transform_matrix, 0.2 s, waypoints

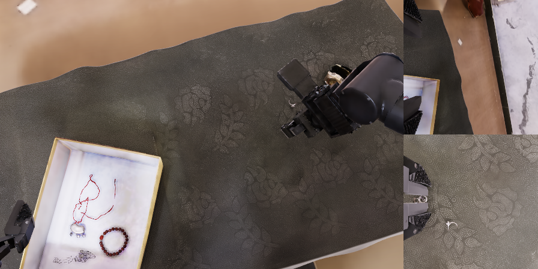R 415 -290 47, 21 11 -97, 42 -91 -1, 12. L 376 334 297, 79 -21 -58, -28 -96 -4, 82. Camera 163 13 1165, 25 -7 -97, -28 -96 0
right matrix: 0.880 0.424 0.213 0.415 0.410 -0.906 0.107 -0.290 0.239 -0.007 -0.971 0.047; gripper: 0.012
left matrix: 0.550 -0.279 0.787 0.376 -0.190 -0.960 -0.208 0.334 0.813 -0.036 -0.581 0.297; gripper: 0.082

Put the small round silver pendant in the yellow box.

right matrix: 0.877 0.426 0.221 0.417 0.412 -0.905 0.107 -0.289 0.245 -0.003 -0.969 0.054; gripper: 0.000
